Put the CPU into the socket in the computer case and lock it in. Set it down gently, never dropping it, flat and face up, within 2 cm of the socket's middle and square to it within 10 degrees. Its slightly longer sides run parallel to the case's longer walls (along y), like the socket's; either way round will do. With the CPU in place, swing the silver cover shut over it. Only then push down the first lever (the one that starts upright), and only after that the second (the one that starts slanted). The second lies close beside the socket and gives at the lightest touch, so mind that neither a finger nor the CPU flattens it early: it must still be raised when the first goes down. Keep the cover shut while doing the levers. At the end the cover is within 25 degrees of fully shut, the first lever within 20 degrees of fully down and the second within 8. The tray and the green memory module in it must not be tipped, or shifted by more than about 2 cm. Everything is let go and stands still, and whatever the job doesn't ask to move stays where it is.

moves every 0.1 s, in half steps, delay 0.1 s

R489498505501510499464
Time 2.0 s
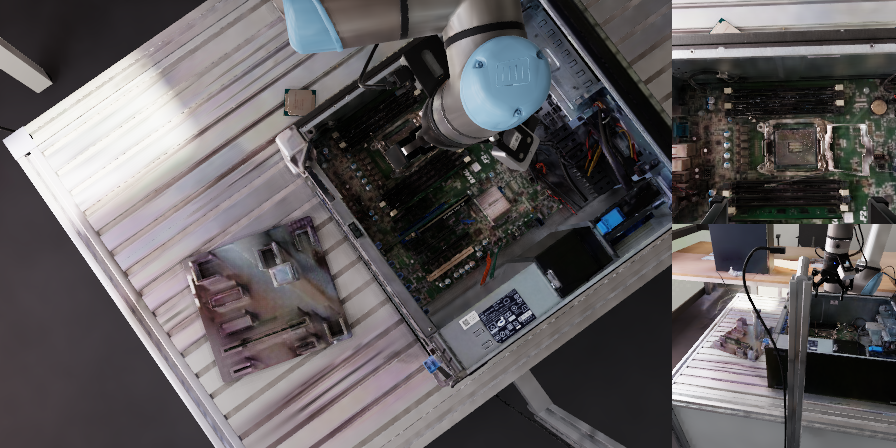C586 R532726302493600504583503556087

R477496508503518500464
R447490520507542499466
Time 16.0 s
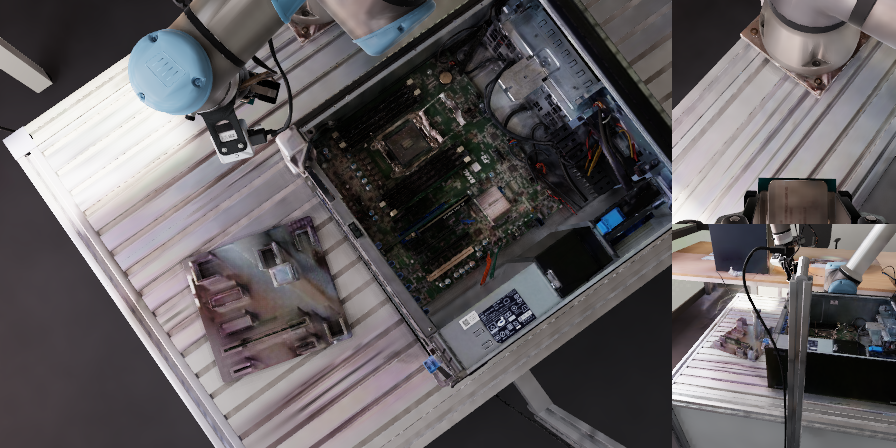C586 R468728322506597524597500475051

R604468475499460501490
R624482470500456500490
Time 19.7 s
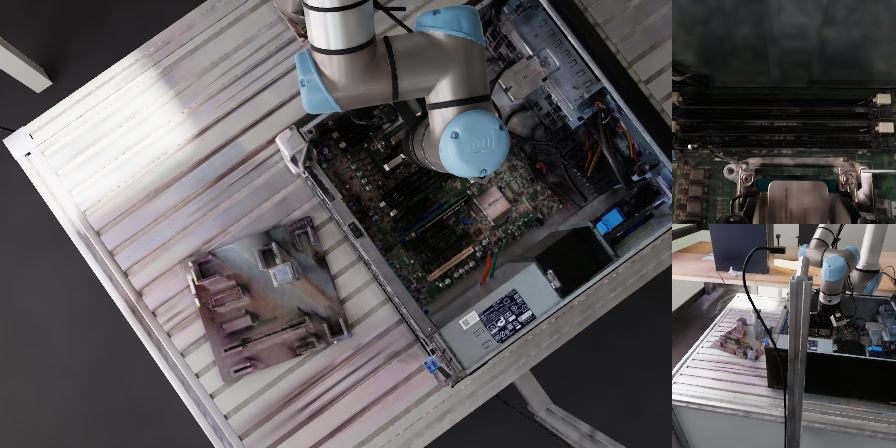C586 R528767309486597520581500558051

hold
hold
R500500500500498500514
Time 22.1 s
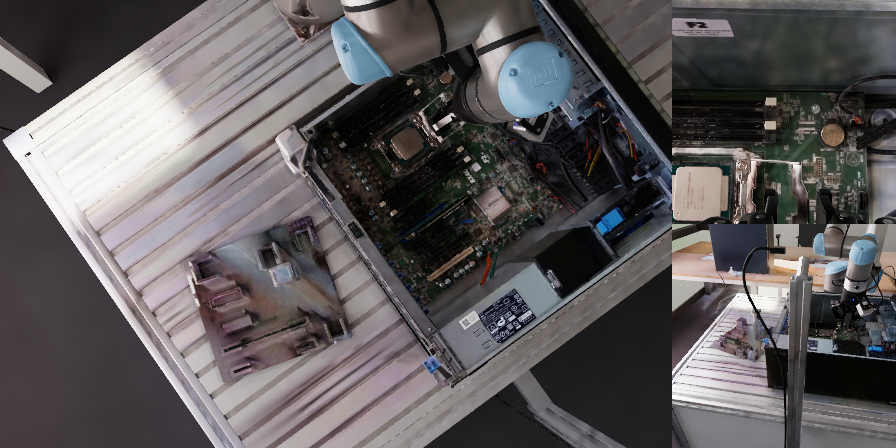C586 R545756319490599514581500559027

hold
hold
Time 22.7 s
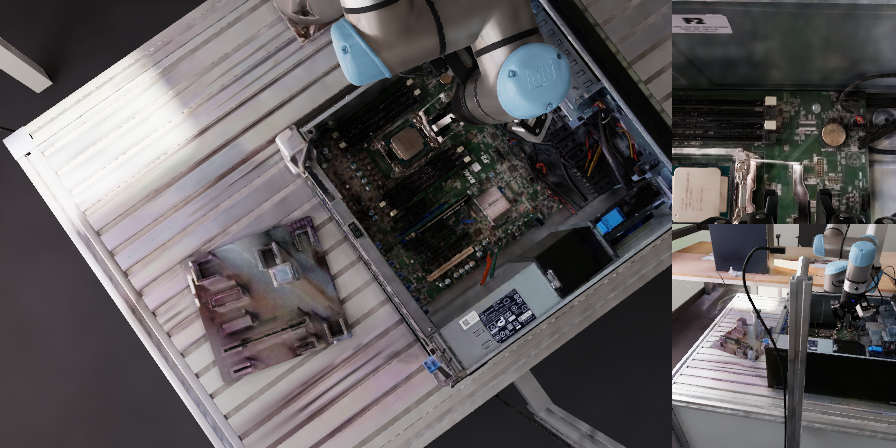C586 R543757319490599514581500559027

R458480468
R451484464
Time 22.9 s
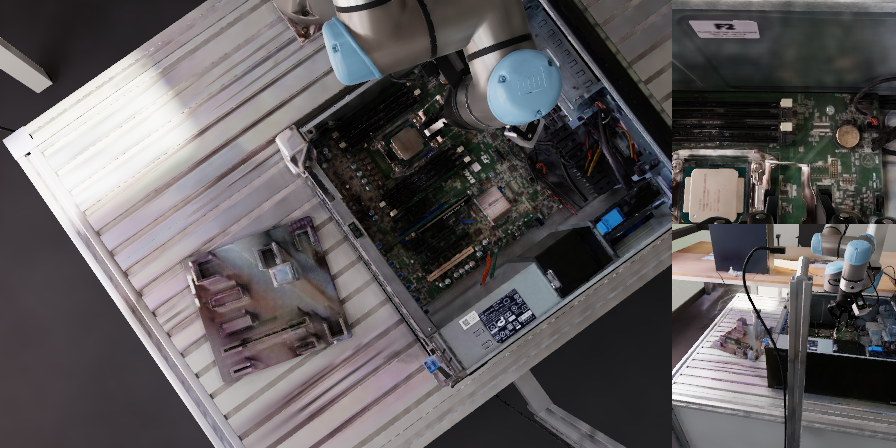C586 R540755316490599514581500559027

R451488464
R453506465
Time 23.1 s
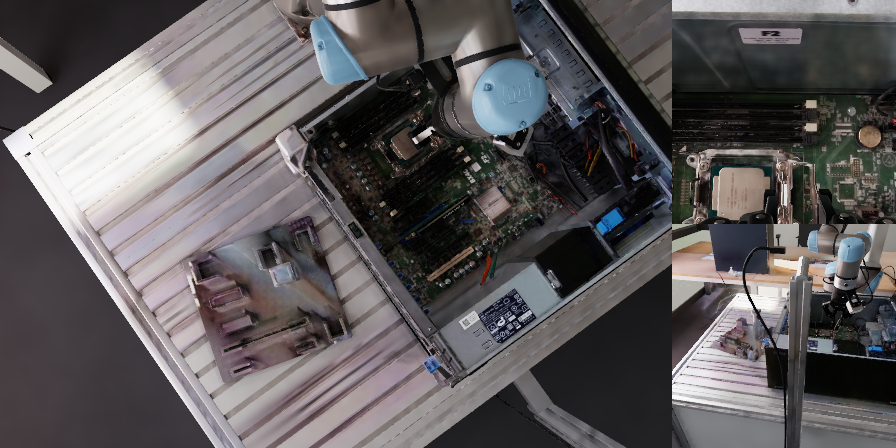C586 R535754313490599514581500559027

R457516467
R464528474500500500510
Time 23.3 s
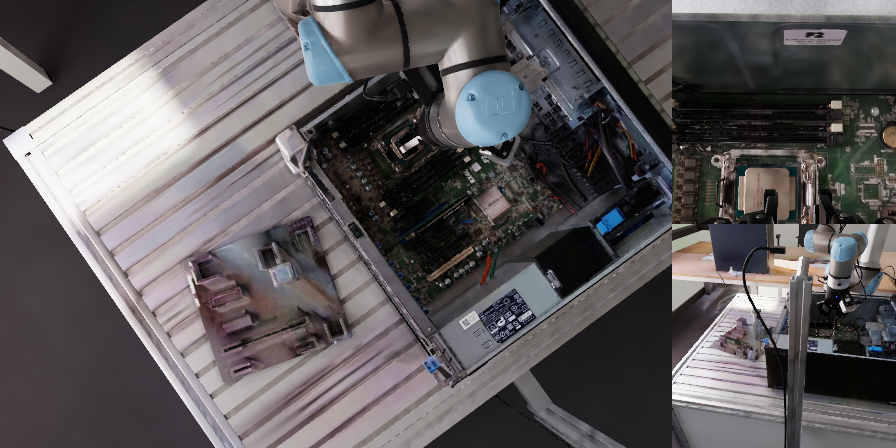C586 R532755310490599514581500559027

R469530480501500501510
R476534484501500501509
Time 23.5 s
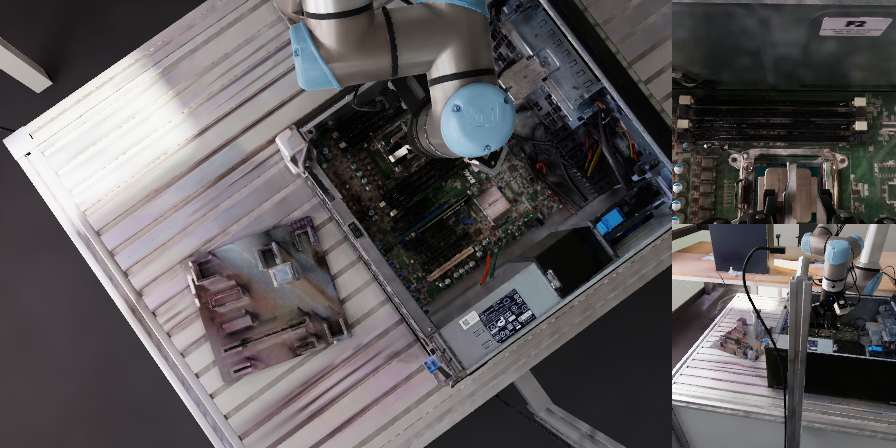C586 R528758308490599514581500559038

R479534484
R482524487
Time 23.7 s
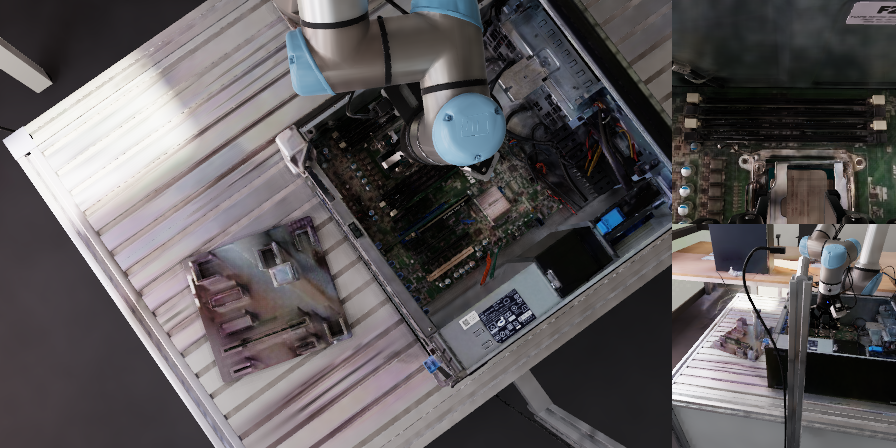C586 R527761306489598514581500559037

R482514487
R487504493
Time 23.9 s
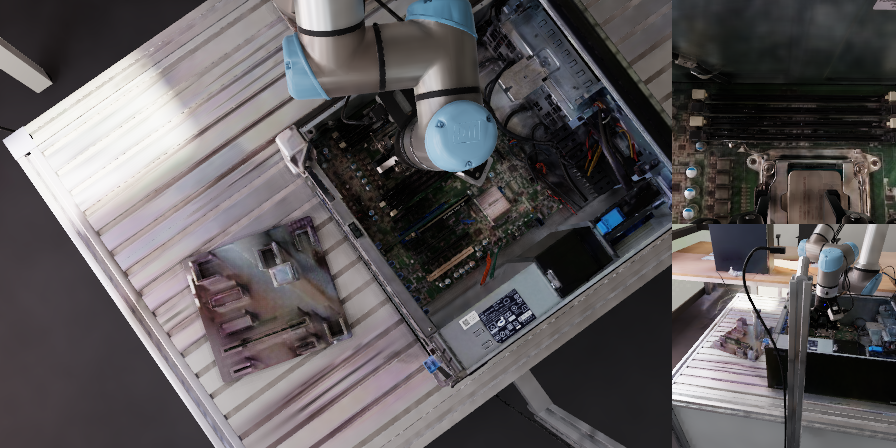C586 R525763305489598514581500559037

R494502497
hold
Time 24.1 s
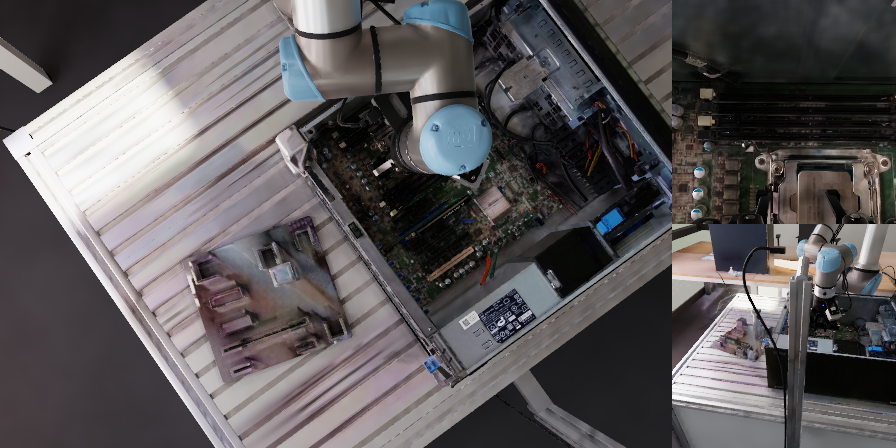C586 R524763305489598514581500559037

hold
hold
R494490497499500499462
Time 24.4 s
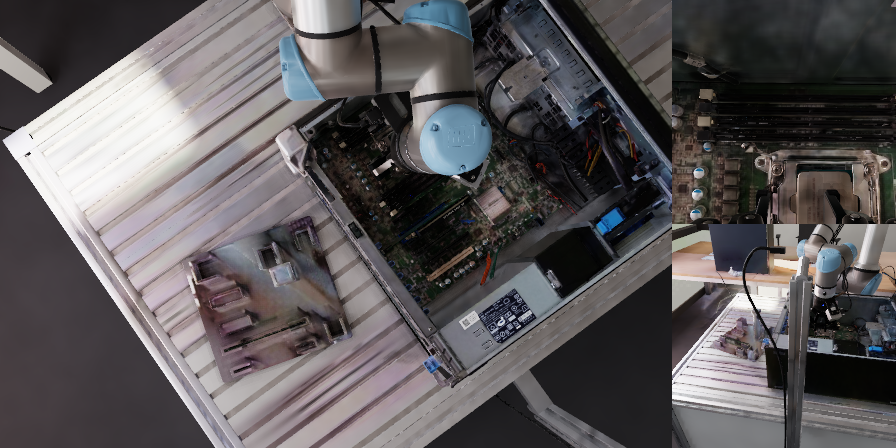C586 R524763305489598514581500559037

R492480494499500499462
R475466483497500497464
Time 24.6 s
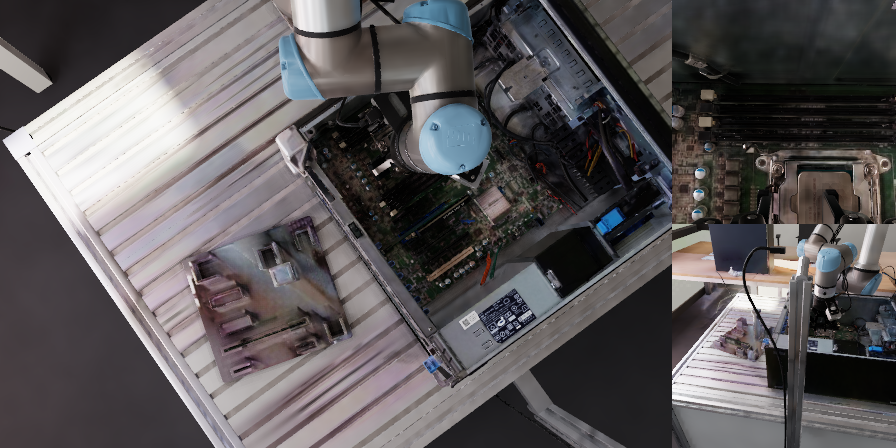C586 R524762305490599514581500559020

R464460474497500497480
R445464466499500499495
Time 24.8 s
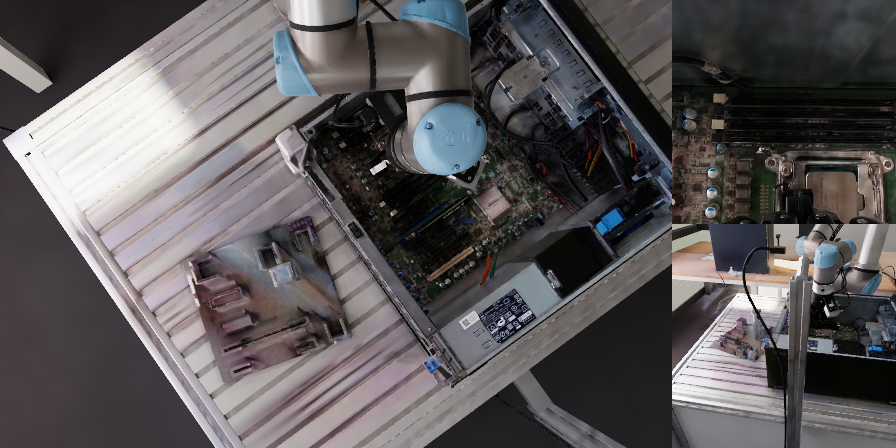C586 R521758302491599513581500559000

R440470466
R442480486
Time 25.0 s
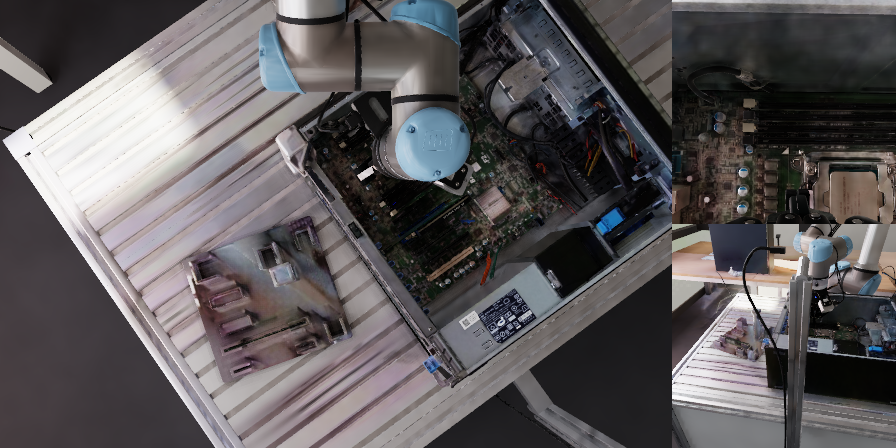C586 R517756300491599513581500559000

R450486509
R467492532
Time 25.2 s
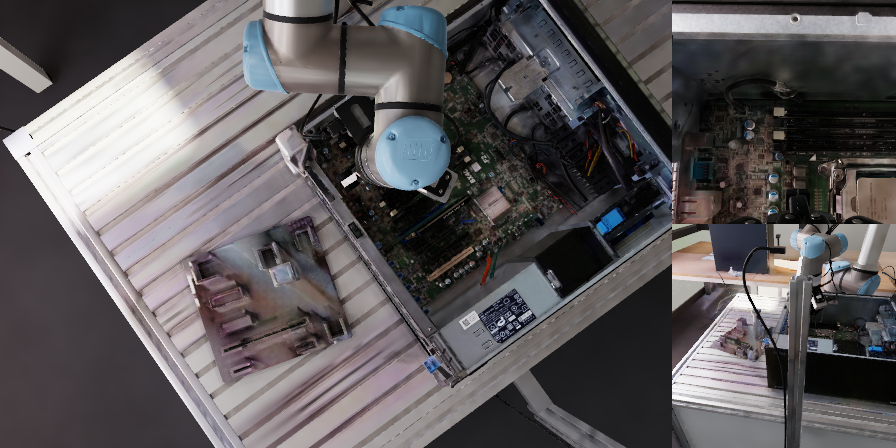C586 R512754299491599513581500559000

R477494539
R506494541
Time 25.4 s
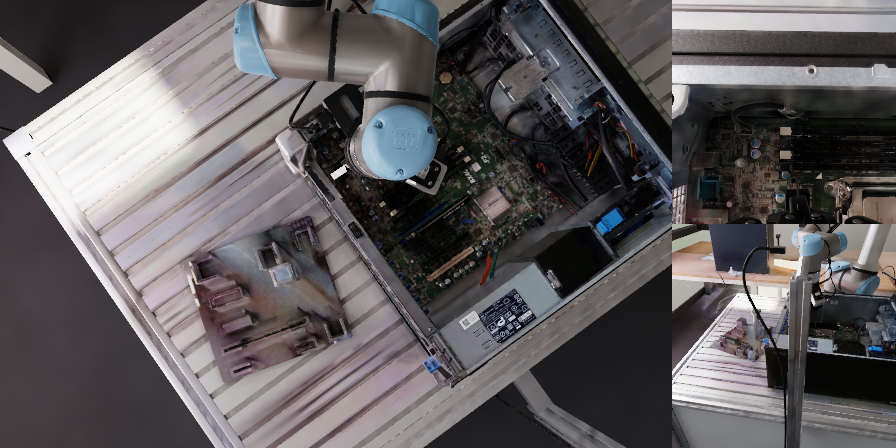C586 R508754303491599513581500559000

R528494537
R547498538
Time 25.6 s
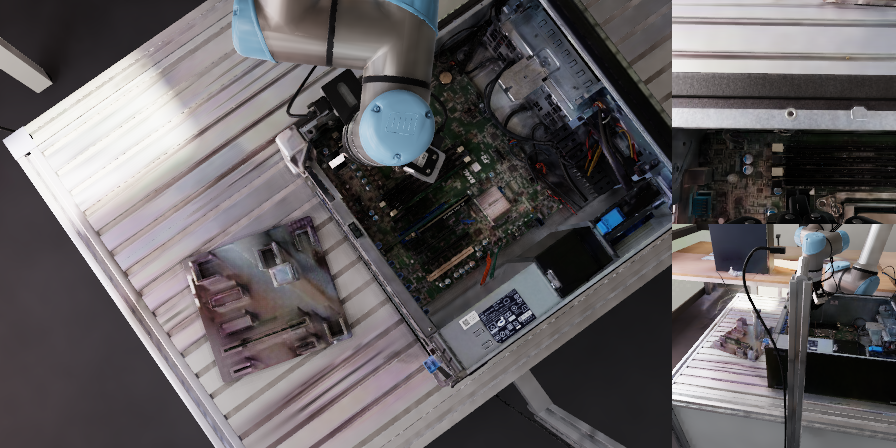C586 R510753307491599513581500559000

R552504539
R550516538
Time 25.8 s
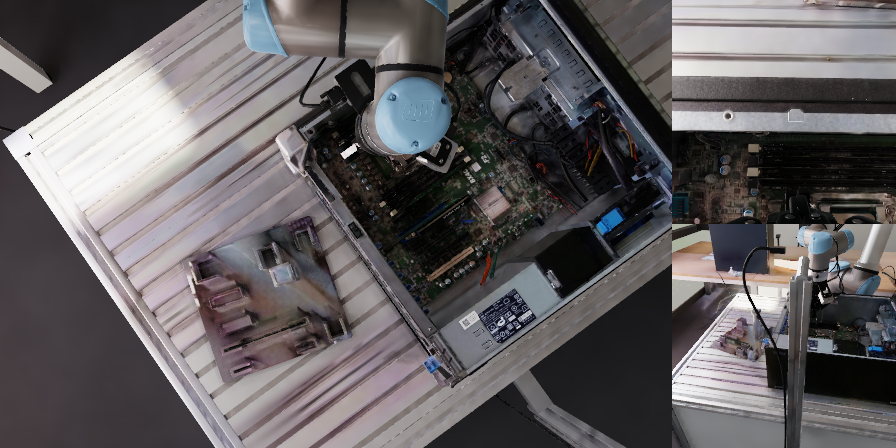C586 R514753309491599513581500559000

R547524535
R542538529
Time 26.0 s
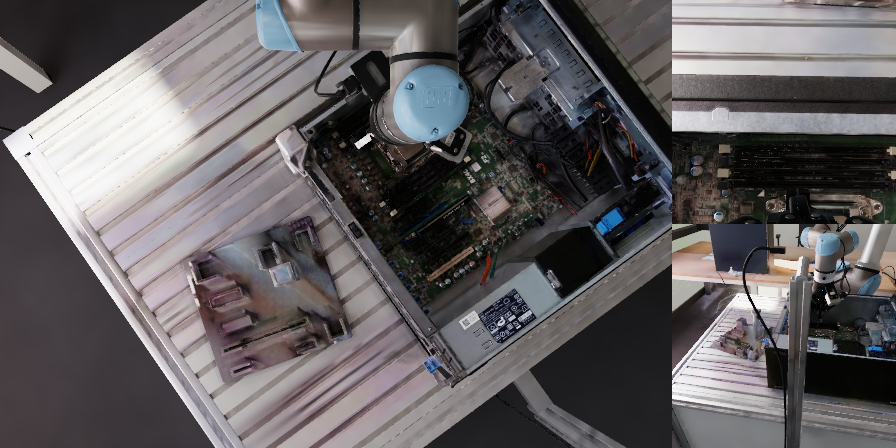C586 R519755313491599513581500559000

R536544526
R525544517
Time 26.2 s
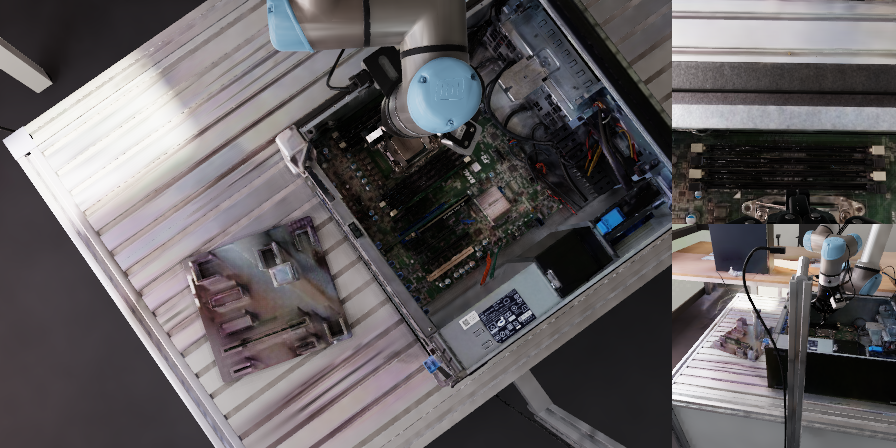C586 R522758315491599513581500559000

R517538512
R507528504
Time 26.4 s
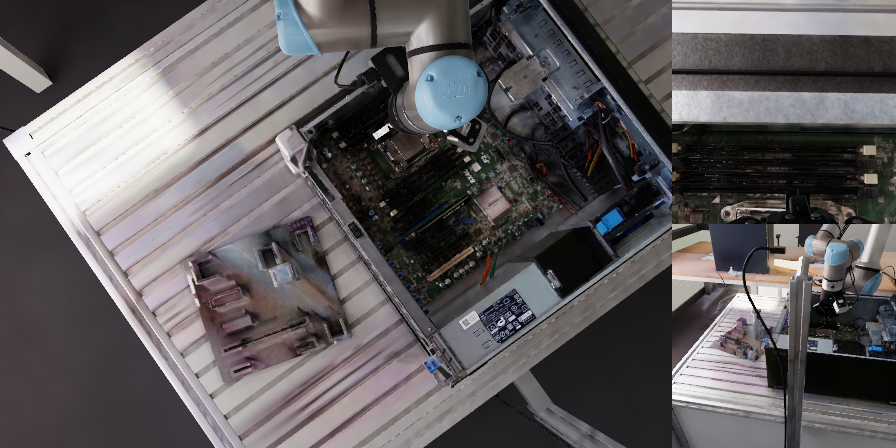C586 R524762317491599513581500559000

R504520504
R501508501
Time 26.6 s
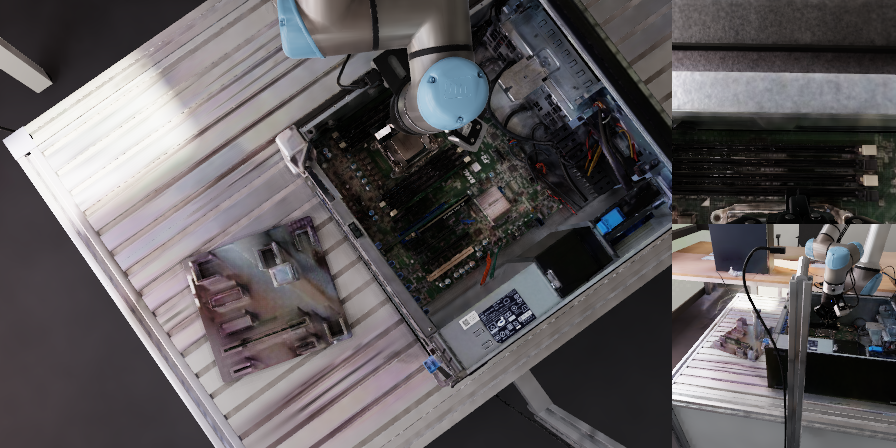C586 R525764317491599513581500559000

R501504501
R499490499
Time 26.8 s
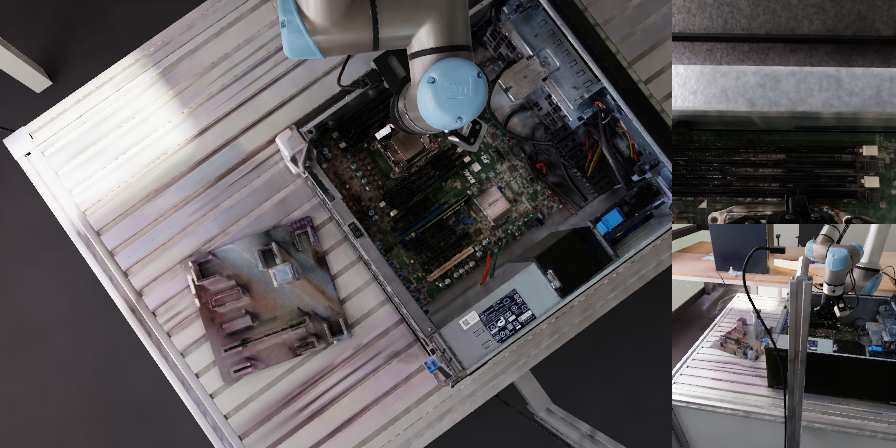C586 R525765317491599513581500559000

R499478499
R499458484
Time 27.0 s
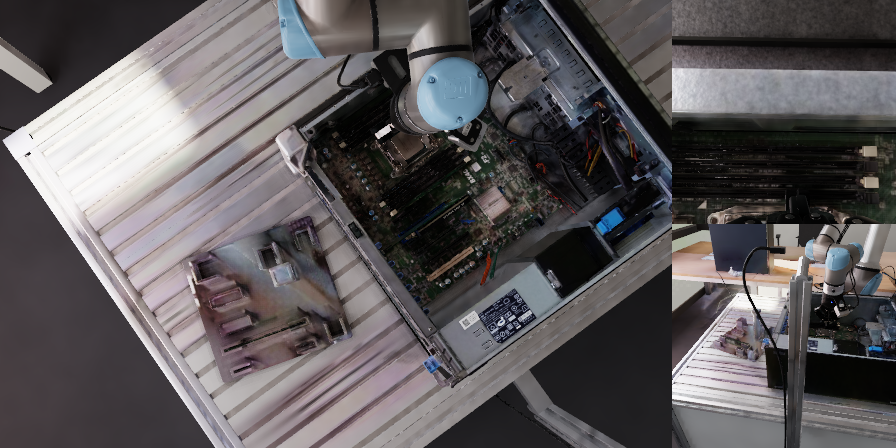C586 R525764318491599513581500559000

R501448472
R505450445
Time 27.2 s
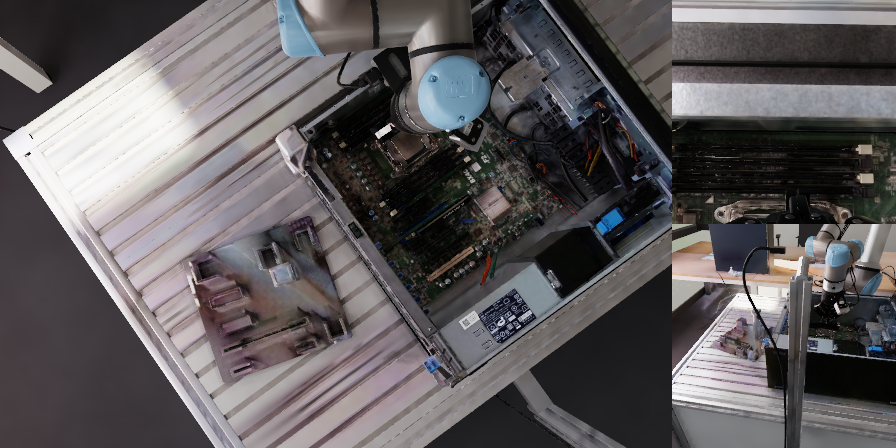C586 R525760316491599513581500559000

R510458427497500497500
R517478414494500497500
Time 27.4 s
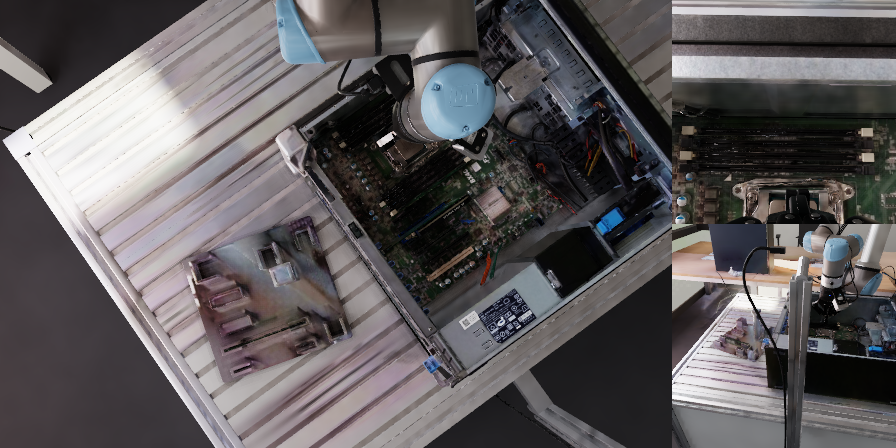C586 R526755309491599513581500559000

R520490414493500496500
R515502435494500497500
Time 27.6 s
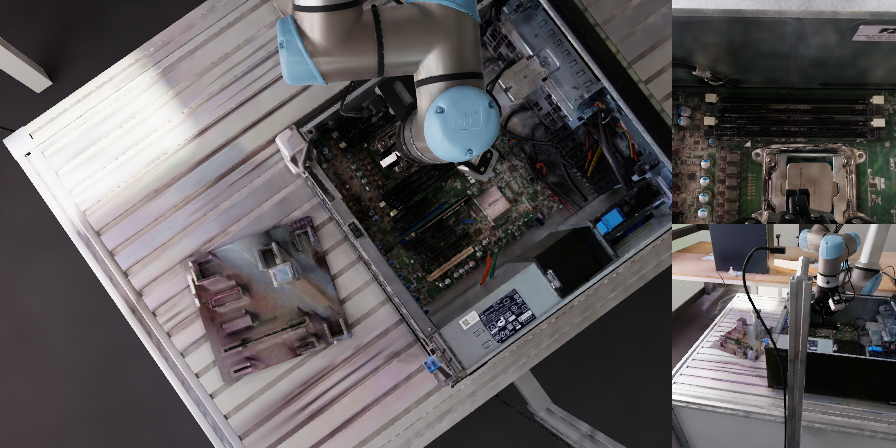C586 R527754303492599511581500559000

R509500455496500496500
R503500480
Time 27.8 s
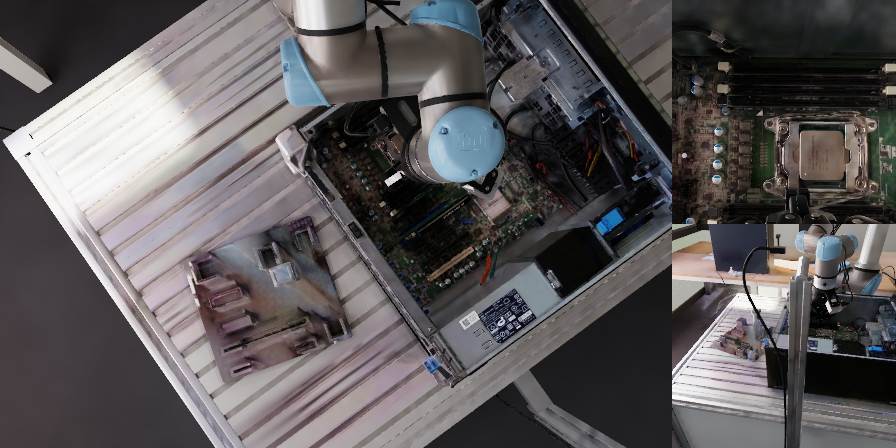C586 R528754298493599509581500559000

R503498489
hold
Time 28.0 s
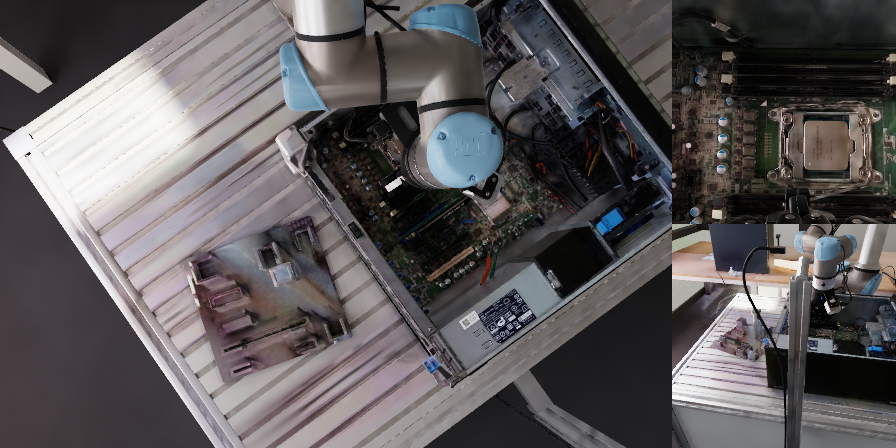C586 R528754296494599509581500559000

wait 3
R500508500
R500518500
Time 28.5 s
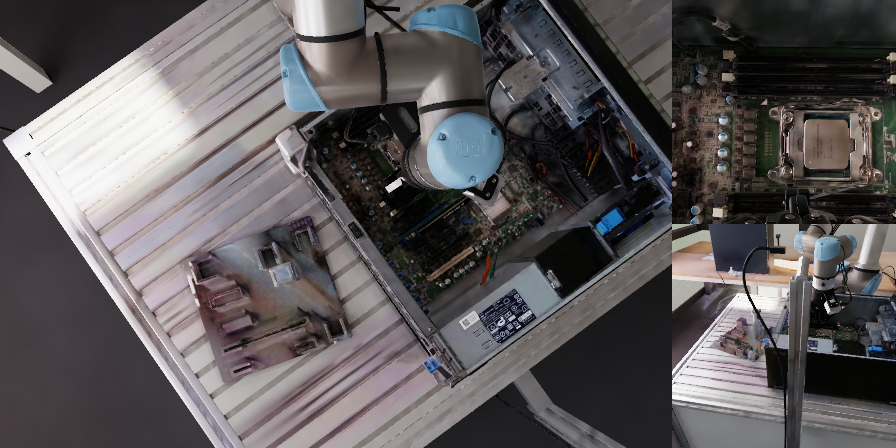C586 R529754295494599508581500559000

R500532500
R500538500
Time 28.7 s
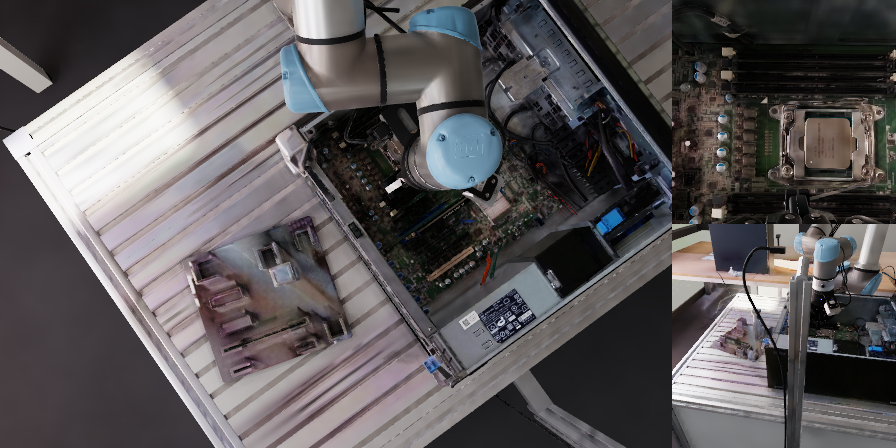C586 R529757295494599508581500559000

R500540503
R500538503
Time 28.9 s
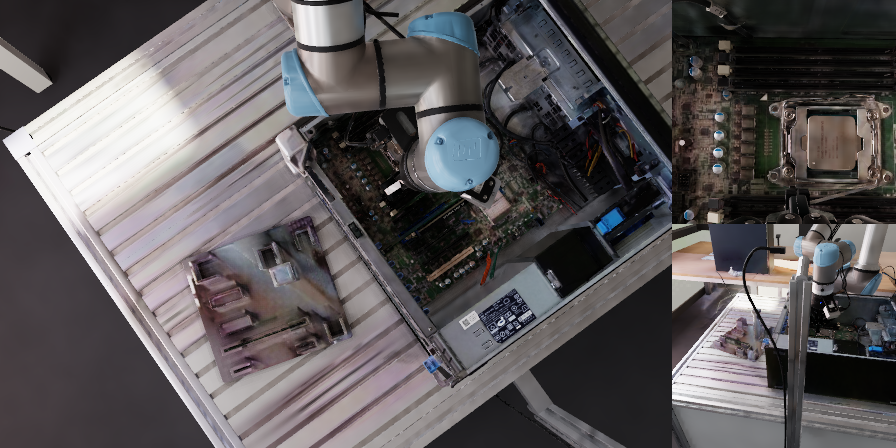C586 R529759295494599508581500559000

R500530503
R500522503
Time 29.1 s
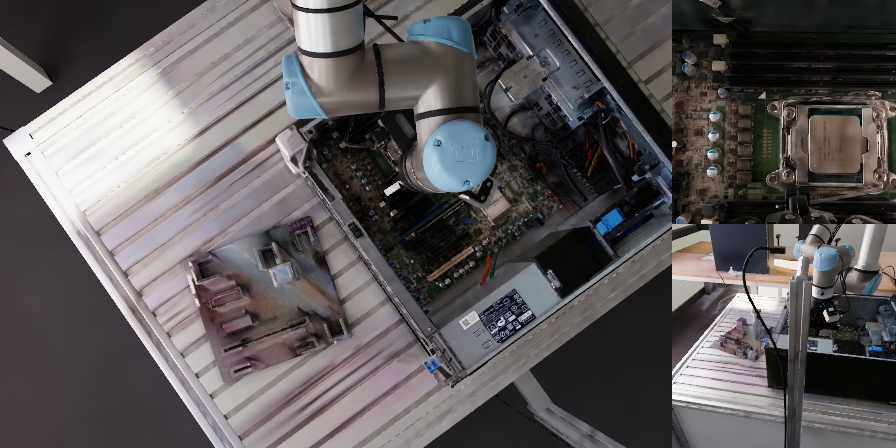C586 R529763295494599508581500559000

R500514503
R499510501
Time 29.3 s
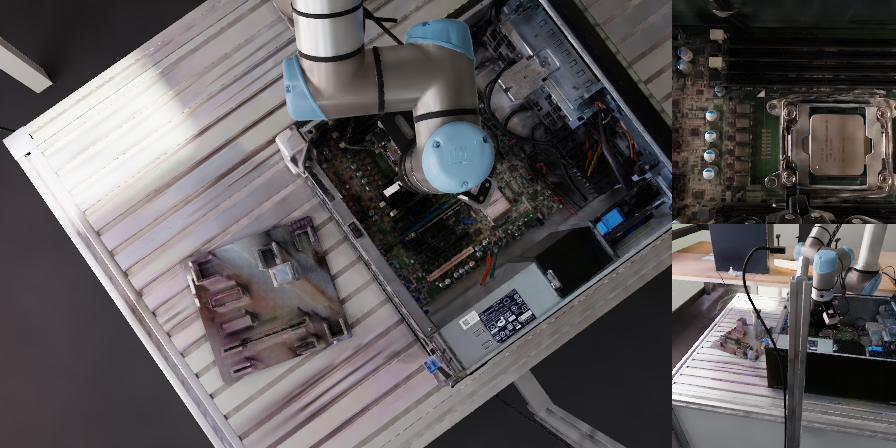C586 R529765295494599508581500559000

R499506501
hold
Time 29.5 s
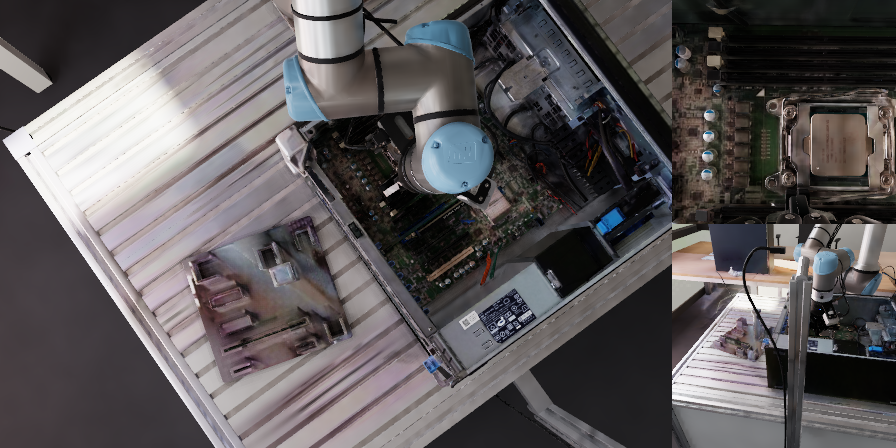C586 R529765295494599508581500559000

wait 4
R500490500
R500478500
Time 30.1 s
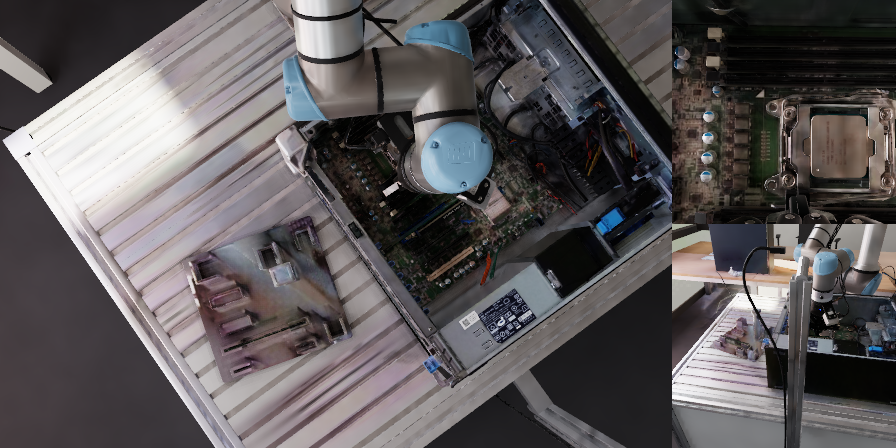C586 R528765296494599509581500559000

R500444500500500500540
R500420500500500500540
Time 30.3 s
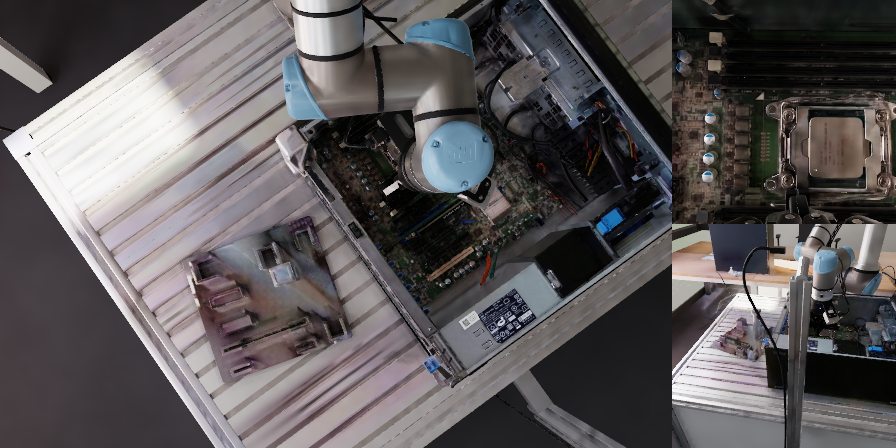C586 R528762296494599509581500559001

R501390507500500500540
R500376514500500500540
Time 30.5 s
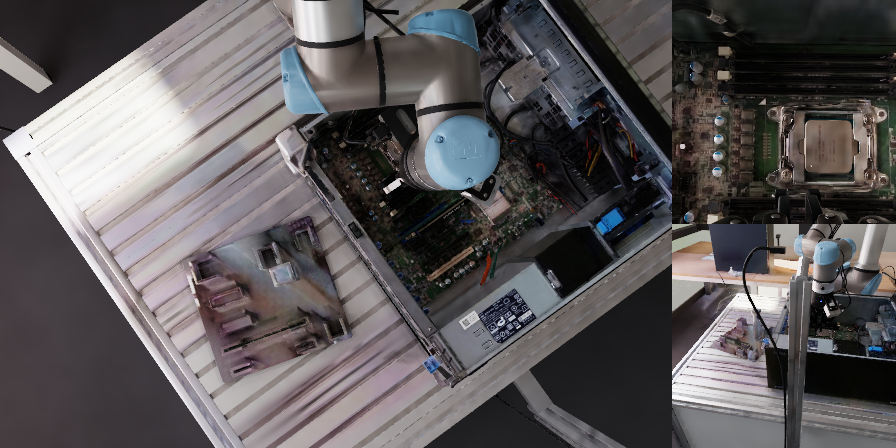C586 R528753296494599509581499559026

R498380518499500501540
R498394518497500500540
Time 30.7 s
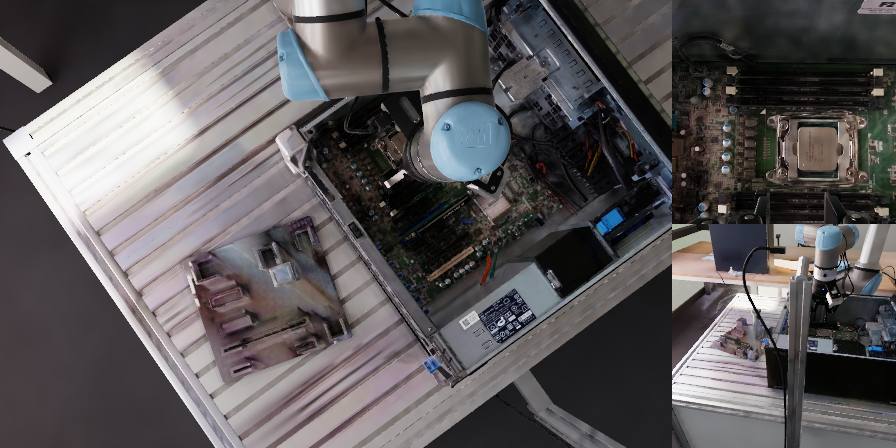C586 R528744298494599509581500559044

R498430513500500500536
R498450507500500500524
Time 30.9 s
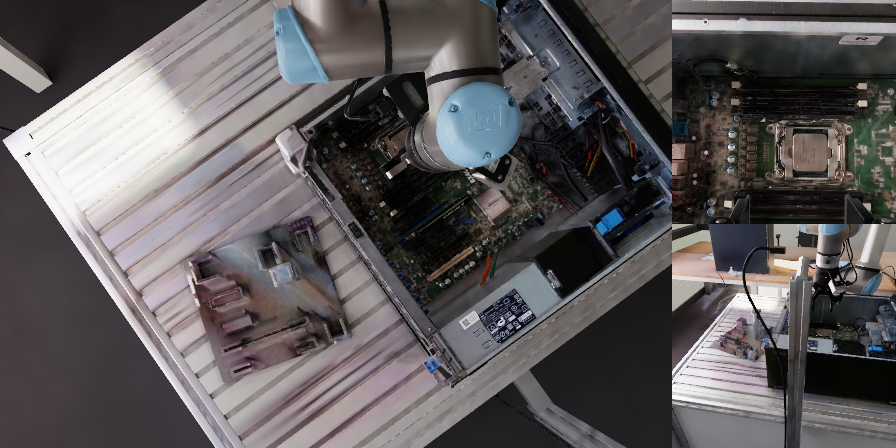C586 R528733300494599508581500559075

R500480503500500500512
R500490500
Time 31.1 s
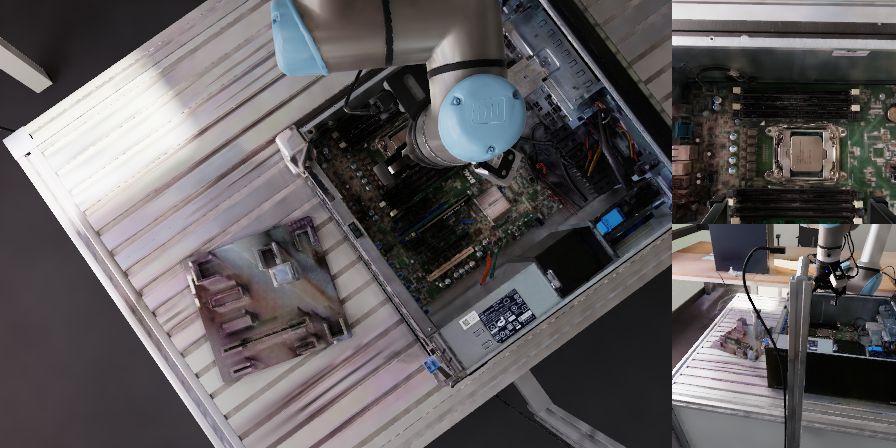C586 R528731300494599509581500559087

hold
hold
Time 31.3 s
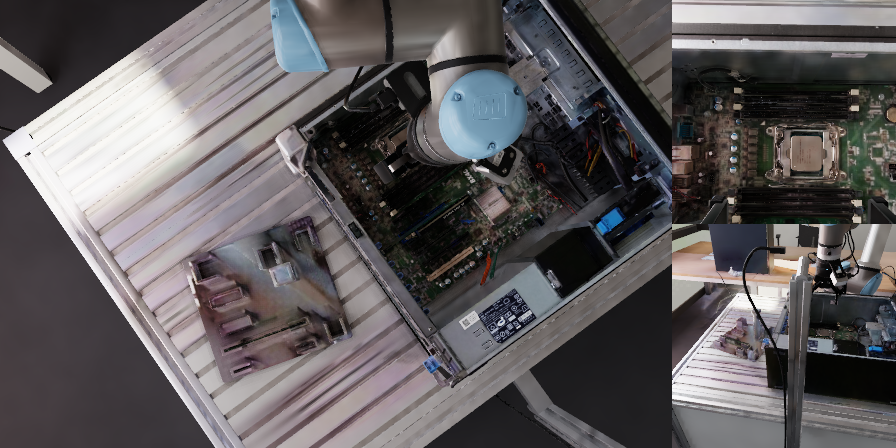C586 R528731300494599509581500559087

hold
R500508497500500500460
R500518497500500500460
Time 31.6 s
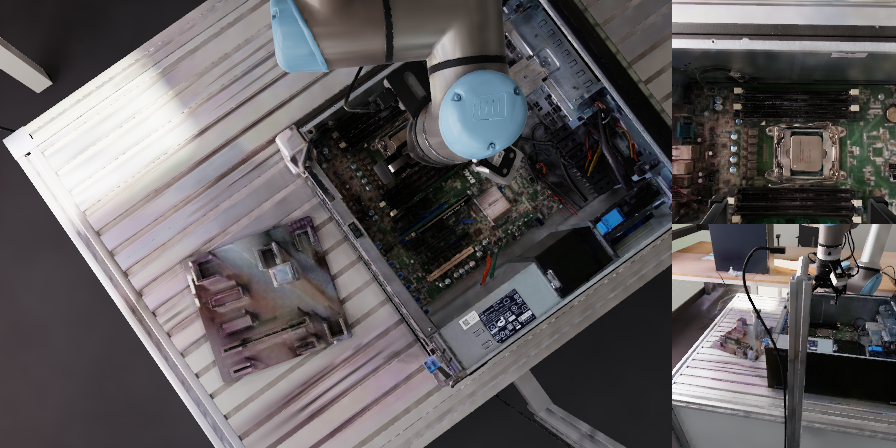C586 R528731300494599508581500559086

R502546493500500500460
R500568489500500500460
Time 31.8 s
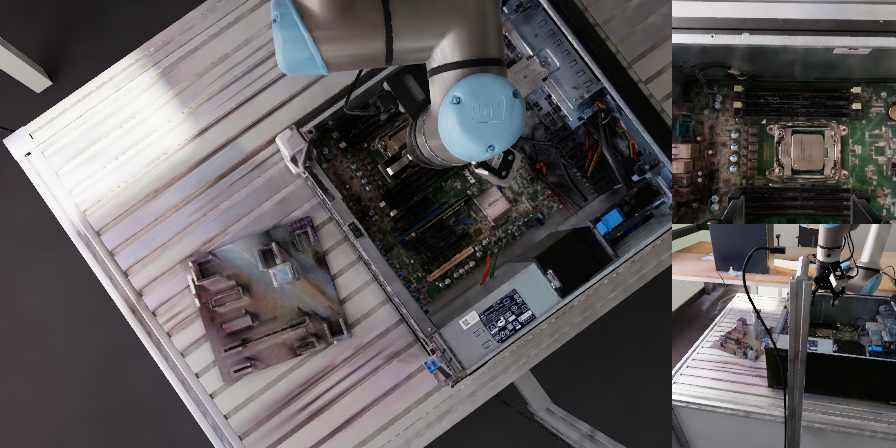C586 R528734299494599508581500559054

R502588484500500500460
R502592484500500500460
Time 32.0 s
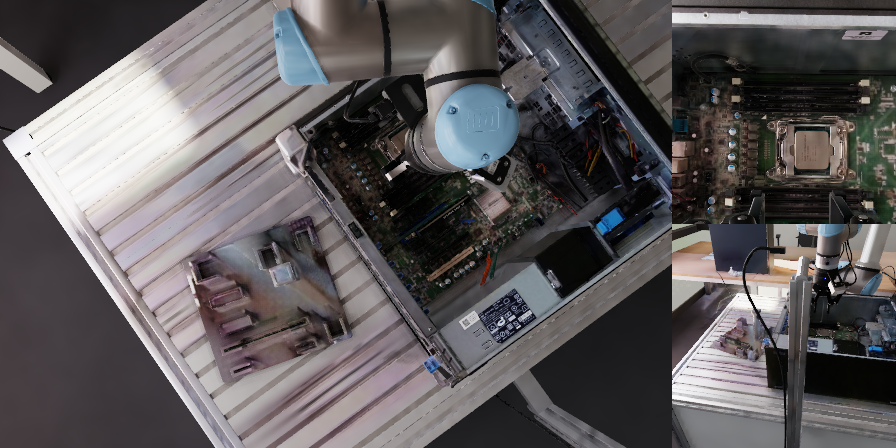C586 R528740298494599508581500559037

R502586487500500500470
R503576492500500500485
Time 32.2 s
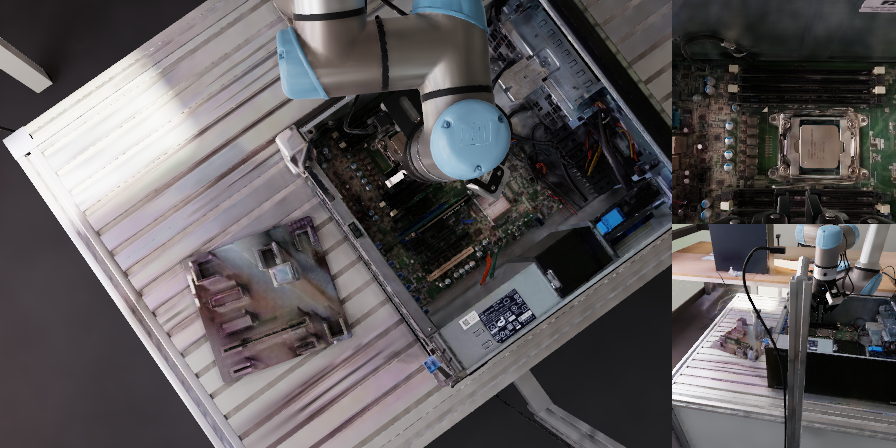C586 R528750296494599508581500559004

R501566496500500500495
R501564499
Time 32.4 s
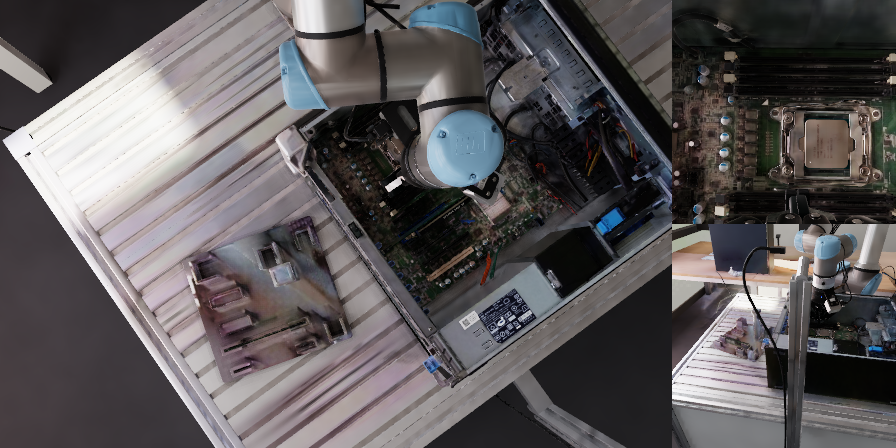C586 R529755295494599508581500559000

R499550501
R500540503
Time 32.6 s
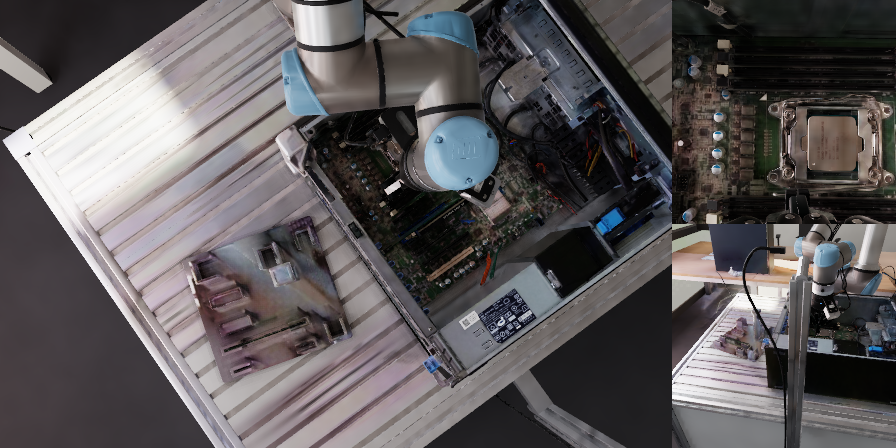C586 R529762295494599508581500559000

R500526503
R501520501
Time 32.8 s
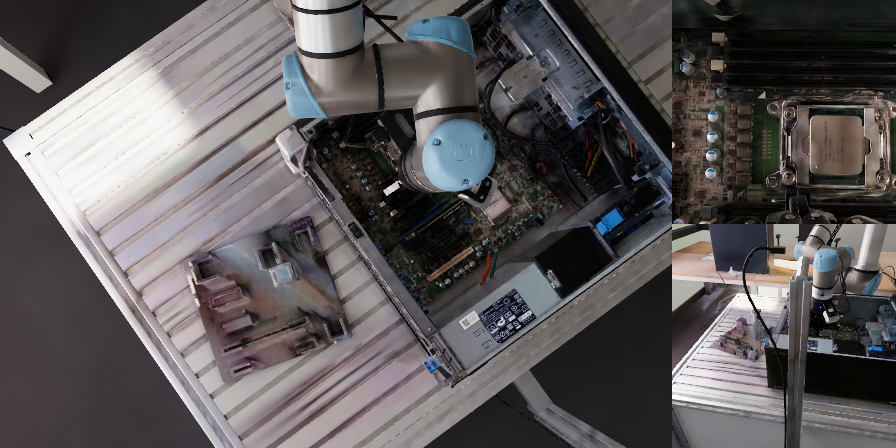C586 R528764296494599508581500559000

R500508500
hold
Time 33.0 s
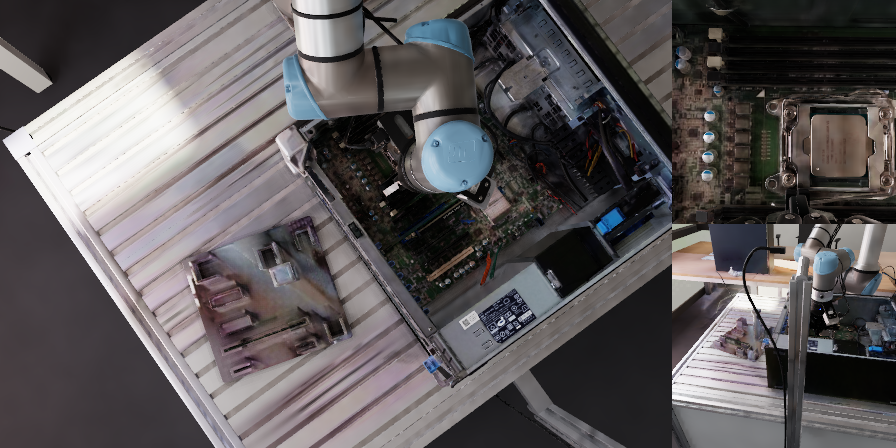C586 R529765295494599508581500559000

hold
hold
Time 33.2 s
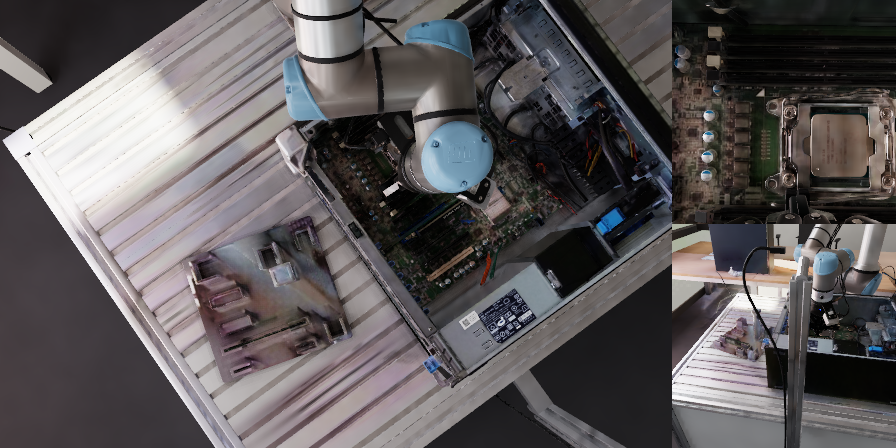C586 R529765295494599508581500559000

R501502501
hold
R500504500
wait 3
